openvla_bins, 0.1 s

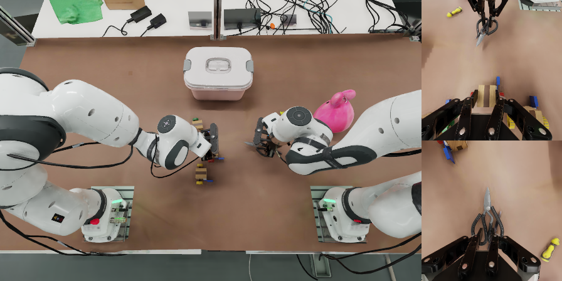R 272 33 917, 1 31 95, 27 -92 30, 23. L 8 47 914, 44 28 85, 2 95 -32, 43. Camera 932, -1 -32 -95

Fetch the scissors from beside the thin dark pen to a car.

116 136 130 128 124 117 0 128 128 128 128 128 128 12
